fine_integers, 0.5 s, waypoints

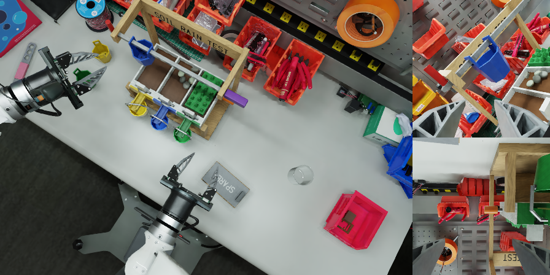R 545 -65 143, 99 -4 -16, 4 100 0, 70. L 631 262 267, 86 -48 -19, -47 -59 -66, 29. Camera 488 -102 921, 16 8 -98, 47 -88 0
54482,-6534,14348,344,17312,-285,6962,63101,26203,26714,-18812,13485,-19051,2925

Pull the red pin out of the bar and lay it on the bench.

54484,-6535,14352,362,17322,-285,6914,65313,28379,30760,-23091,8845,-23320,2826
